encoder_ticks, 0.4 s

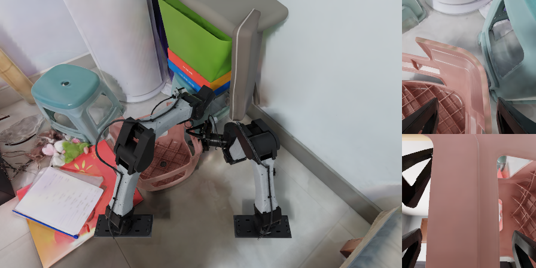R joints 20 128 44 79 -61 86, 348 21 206, 16 99 -4, 1 -4 -100, 96. L joints -37 122 104 -54 -39 -60, 445 60 252, 57 36 -74, 51 -86 -3, 61. Camera -146 -14 1014, 53 -1 -85, 0 -100 2
2272,3501,2549,2952,1350,3023,96,1629,3438,3232,1436,1606,1364,61

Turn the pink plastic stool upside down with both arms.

2272,3495,2546,2945,1349,3024,96,1630,3438,3244,1433,1603,1367,62
